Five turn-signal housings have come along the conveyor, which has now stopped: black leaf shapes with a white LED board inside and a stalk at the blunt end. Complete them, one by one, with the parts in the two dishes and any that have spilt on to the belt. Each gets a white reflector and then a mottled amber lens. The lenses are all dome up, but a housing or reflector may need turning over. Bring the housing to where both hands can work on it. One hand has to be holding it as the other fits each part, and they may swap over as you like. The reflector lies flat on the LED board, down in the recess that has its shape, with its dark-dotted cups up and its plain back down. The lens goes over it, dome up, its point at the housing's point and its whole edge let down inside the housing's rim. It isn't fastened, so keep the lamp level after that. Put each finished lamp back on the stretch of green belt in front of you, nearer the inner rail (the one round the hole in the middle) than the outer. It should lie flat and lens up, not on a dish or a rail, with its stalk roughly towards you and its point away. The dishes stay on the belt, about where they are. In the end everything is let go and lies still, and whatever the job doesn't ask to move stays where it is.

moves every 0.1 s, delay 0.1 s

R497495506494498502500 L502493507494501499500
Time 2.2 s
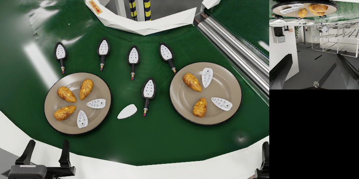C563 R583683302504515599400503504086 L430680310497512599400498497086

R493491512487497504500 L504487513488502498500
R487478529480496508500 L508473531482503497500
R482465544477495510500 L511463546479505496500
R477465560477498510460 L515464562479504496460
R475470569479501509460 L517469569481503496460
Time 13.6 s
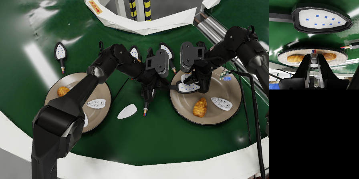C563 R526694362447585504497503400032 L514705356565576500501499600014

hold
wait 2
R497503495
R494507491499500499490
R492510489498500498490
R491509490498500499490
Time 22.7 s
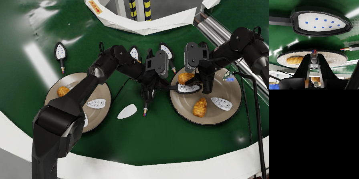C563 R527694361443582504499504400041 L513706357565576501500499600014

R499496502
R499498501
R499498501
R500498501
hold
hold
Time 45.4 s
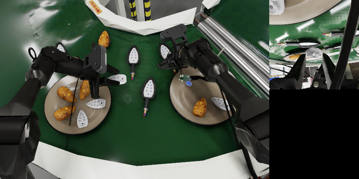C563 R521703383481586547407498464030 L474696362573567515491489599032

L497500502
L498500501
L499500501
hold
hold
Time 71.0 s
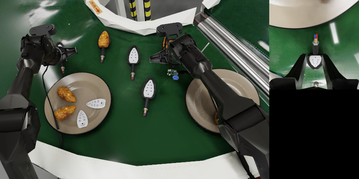C563 R516708388491589544401495489014 L417705393487590541404499472031

R507483514509502497490
R507481514509501497490
R507481514509500497490
R506480514509500497490
R505482513508500497490
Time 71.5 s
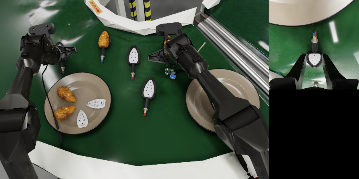C563 R517708388493589545400497491014 L417705393487590541404499472031

R503484511507499498490
R502490507505499499490
R501495503
hold
R500502499
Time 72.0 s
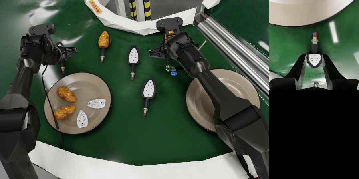C563 R518704392494586551400499490014 L417705393487590541404499472031

R500503499
R501503499
R500502499
R500502499
hold
hold
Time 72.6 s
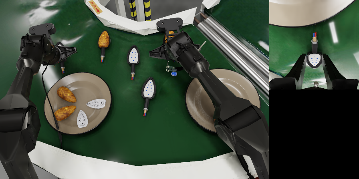C563 R518704391495586550400500490014 L417705393487590541404499472031

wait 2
R500505501
R500510501
R499515501
R499516501
R499516501
R499516501
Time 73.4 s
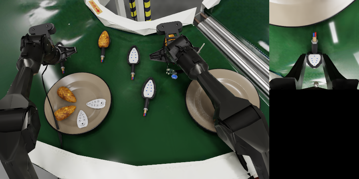C563 R518709392495586551401500490014 L417705393487590541404499472031

R499512501
R499507501
R500505500500501501517
R500505500499501501517
R500505499499501500513
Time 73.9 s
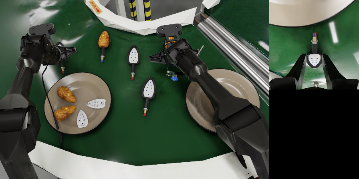C563 R517711392494586551401499490028 L417705393487590541404499472031

R500504499
R500503499
R501503499
R501503499
R502490498
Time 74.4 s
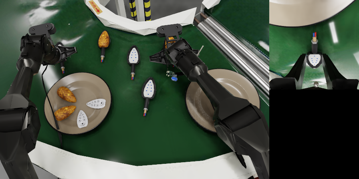C563 R518712392494586551400499490029 L417705393487590541404499472031

R502477498
R519474483496491494500
R535476469491482489500
R553484454487473485500
R565492448485470484500
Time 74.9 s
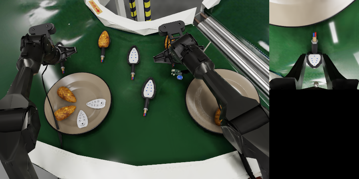C563 R523704386495589546402505479029 L417705393487590541404499472031

R570499443484469486507
R568503441484469488507
R566506440485469491500
R565509439485470494500
R565513437486473497500
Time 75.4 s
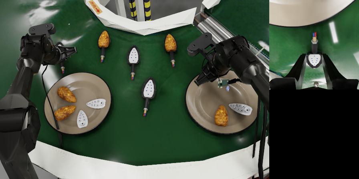C563 R551697364495596527422513439035 L417705393487590541404499472031

R564516437486475500500
R562519436488478502500
R559521437489480504500
R546524446489485506500
R534526456489489507500
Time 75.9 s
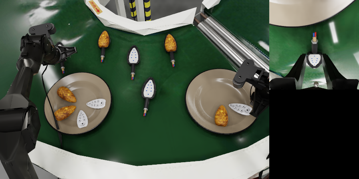C563 R580697340491598515446508416036 L417705393487590541404499472031

R514524471490494507500
R500520480491498507500
R491517486492500507500
R489517488492501507500
R490517488492501507500
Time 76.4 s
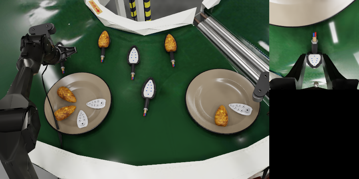C563 R588699334489599513453506412036 L417705393487590541404499472031

R490517488492501506500
R492515490492501505500
R494511492494501504500
R497507495496500502500
R498503496
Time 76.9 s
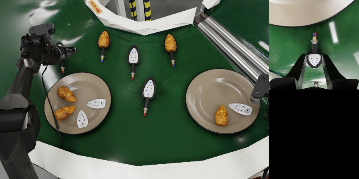C563 R586703332484598508452499412036 L417705393487590541404499472031

R499501498
hold
hold
hold
hold
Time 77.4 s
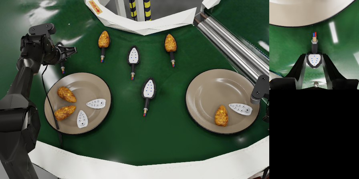C563 R585703332483598507452498412036 L417705393487590541404499472031

R500510500
R500520500
R498525502
R495524506
R488515510
R482507513
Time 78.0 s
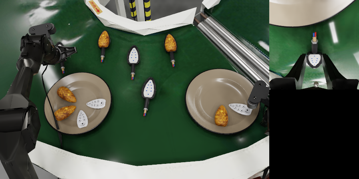C563 R584711331483598505452496412036 L417705393487590541404499472031

R478501514
R477498516
R476496518
R475495519503500501500
R476495519503500501500
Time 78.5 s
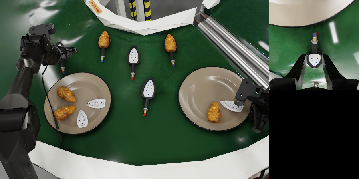C563 R576713335483599504452495412036 L417705393487590541404499472031

R476495519504500501500
R482494515504501500500
R489494511503501500500
R494494509503501500500
R496494508504500500500
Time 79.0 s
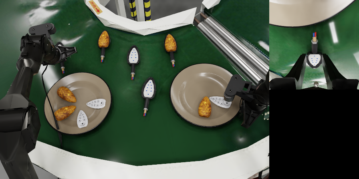C563 R571713338483598504452495412036 L417705393487590541404499472031

R497493508504500500500
R497493508504500500500
R497494507
R498495506
R499496504
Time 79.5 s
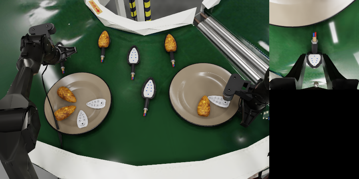C563 R570713339483598504452496412036 L417705393487590541404499472031

R500497503
R501497503
R501498502
R501499502
hold
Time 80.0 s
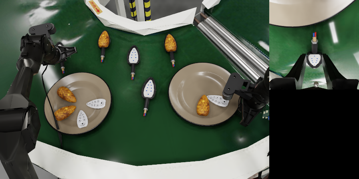C563 R570712339483598506452497412036 L417705393487590541404499472031

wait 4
R503489498 L511499490500503498500
R506478496 L521497480500506496500
R495474495501504497500 L537494465500510493540
R484476493501509494500 L550489457502512491540
R467483492501515491500 L559488452503514490529
R456488493503519489500 L563490450504515490510
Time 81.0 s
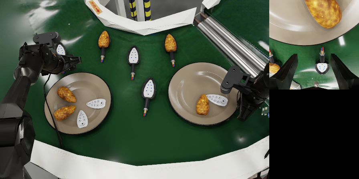C563 R565702341488598512445504416036 L429702377499592540402507483072

R451491496506523490494 L561494450504515490500
R451492498510524490494 L560498451503515490500
R451494500514525493500 L550504460502512492500
R452497502516526495500 L540510469500509493500
R453497505519527499500 L524511482499505495500
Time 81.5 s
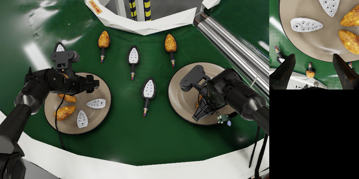C563 R542698340503597525425519436031 L448699359516589542401517502074

R452496508522527502500 L514510492499502497500
R452495509524526506500 L508508497
R451494511526525509500 L506507499
R450493512527525513500 L505507498
R449491513528524517500 L505508498498499498500
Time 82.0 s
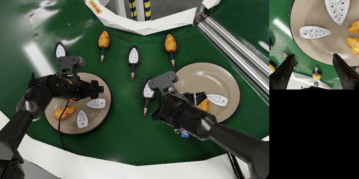C563 R516699340511586551405523480031 L451700356519589542402518505074

R449491514529522521500 L505507498
R449490514529521523500 L504505499
R458492514525516520500 L502505500
R467493514521512516500 L500504500
R484490514515507508500 L500503500
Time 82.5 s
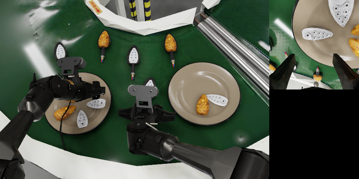C563 R496702341505571570401496511031 L452700355520589541402520505074

R496486513511503502500
R503483512509500498500
R506482512509499496500
R506482512509498495500
R506482512509498495500
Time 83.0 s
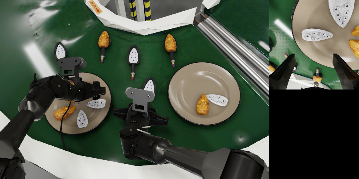C563 R492703342504567574402488516031 L452701355520589541402520505074

R506485510507499495500
R506488507506500496500
R505491505504500497500
R503494503
R502497501
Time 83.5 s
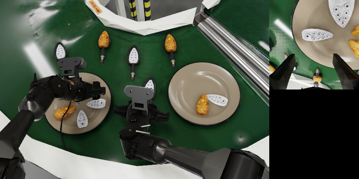C563 R493700345505562578401491514031 L452701355520589541402520505074

hold
hold
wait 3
R500510500499500498500 L500509494502500499500
R500519500499500497500 L500517489504500499500
R500526500498500496500 L499526489502500500500
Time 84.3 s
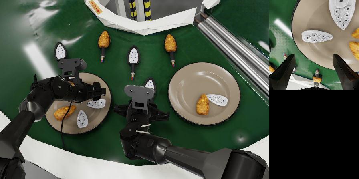C563 R493700345506562578401492514031 L452703354520589541402521504074

R500531500498500495500 L499526494500501501500
R499532500498500495500 L499515499
R498532500498499495500 L500509500
R498522499498499497500 L500503500
R497512499
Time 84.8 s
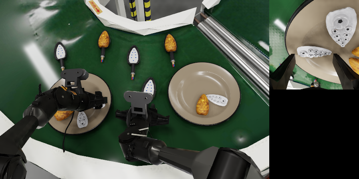C563 R494711345511563577401500514031 L452711352520589541402521504074

R497505499
R497504500
R497504500
R497504499
R498503499
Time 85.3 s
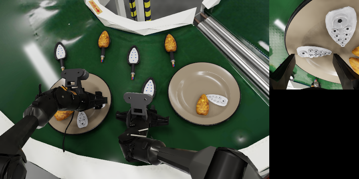C563 R494712345511564576401501513031 L452711352520589541402520505074

R498501500
hold
hold
hold
hold
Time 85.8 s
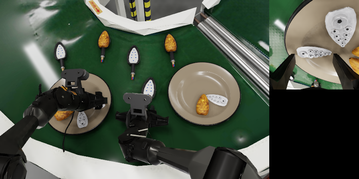C563 R493713345510564576401500513031 L452711352520589541402520505074

hold
L500503499
L500506499498499500500
L500505499
L500505498
L500505498
L500504498
R500500500500500500469 L500504498498500500484
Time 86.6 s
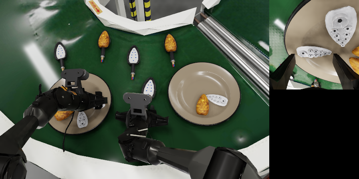C563 R493713345510564576401500513031 L452711352520589542402520505074

R500500500500500500469 L500504498498500500484
R500500500500500500484 L500504498498500500492
R500500500500500500487 L500503498499500500493
R500500500500500500487 L500503498499500500493
R500500500500500500487 L500503498499501500493
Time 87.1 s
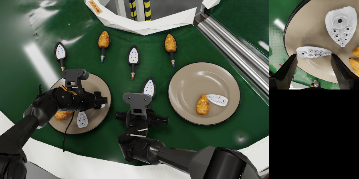C563 R493713345510564576401500513014 L452711352520589541402520504066

L503492499500504501490
L505481500501508502490
L516475505503525506490
L526469511506540509490
R497493494500498500490 L533469517509552511490
R494485488500495500490 L536472517509556511490
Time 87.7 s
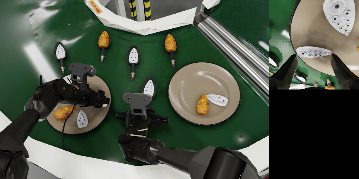C563 R493713345510564576401500513014 L457707353525590535406514531066

R488490478500491500490 L538476515510558509490
R484498470500487500490 L539477514510559506490
R488503477500490499490 L539478512511558504490
R494502489501494499490 L540478510511557502490
R499497498 L537481505509548499490
